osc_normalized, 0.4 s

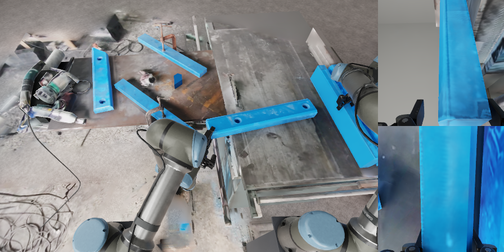R 595 -778 85, -1 1 -100, 5 -100 -1, 50. L 502 -79 31, 85 -53 0, 0 -1 -100, 74. Camera -103 47 995, 56 0 -83, -3 -100 -1

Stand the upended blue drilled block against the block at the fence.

[0.000, -0.001, -0.026, 0.000, 0.000, 0.000, 0.78, 0.015, -0.014, -0.001, 0.000, 0.000, 0.000, -0.70]
